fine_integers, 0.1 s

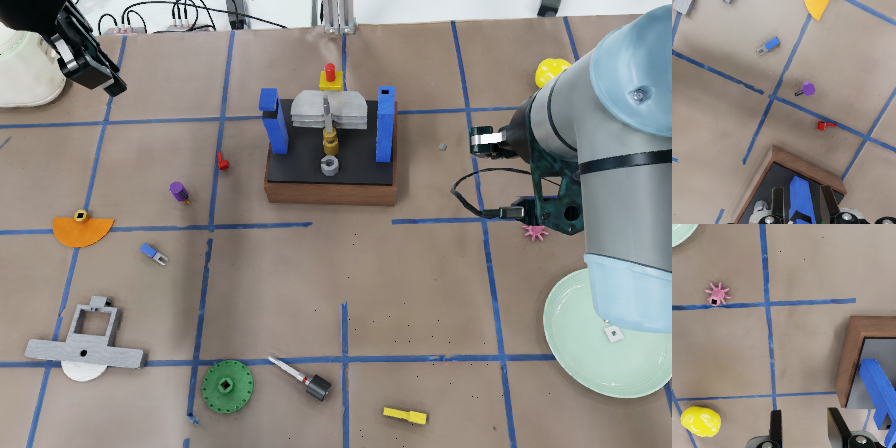R 508 -215 291, 42 0 -91, -1 100 0, 33. L 581 256 363, 7 -14 -99, 90 44 0, 28. Camera 177 -28 802, 42 4 -91, -1 -100 -5
50790,-21480,29074,-182,27078,-31,3303,58135,25640,36274,15899,25567,-1223,2753

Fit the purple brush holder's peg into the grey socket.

50797,-21424,29018,-186,27074,-31,3355,59167,26096,33206,14262,27059,-1479,2723
